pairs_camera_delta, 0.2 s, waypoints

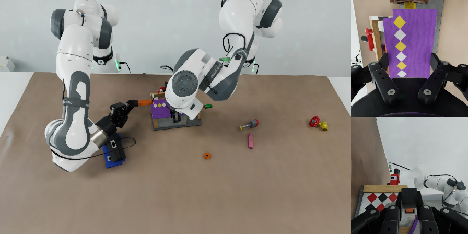R -188 -49 946, 58 -65 50, 2 -59 -80, 23. L -13 -40 932, -11 14 98, 12 98 -13, 75. Camera 853, 3 -60 -80

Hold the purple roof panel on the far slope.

R: position x=+15 y=-1 z=+1 rotation rx=-0.3 ry=+0.0 rz=+0.0 grip=-23 | L: position x=+0 y=+0 z=+0 rotation rx=+0.3 ry=+0.2 rz=+0.5 grip=-41
